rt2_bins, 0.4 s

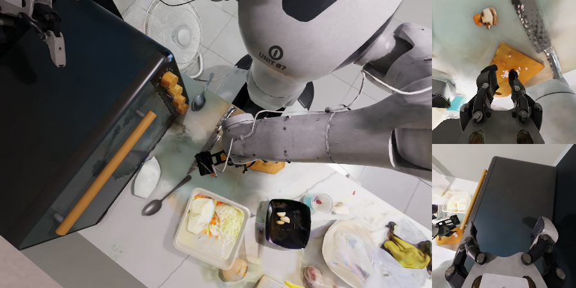R 456 -347 433, 80 20 -56, 26 -97 2, 120. L 333 46 58, 1 -1 -100, -64 -77 0, 22. Camera 448 53 771, -15 -10 -98, -56 83 0

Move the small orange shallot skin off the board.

0 128 128 128 128 128 128 0 128 129 116 128 128 128 210
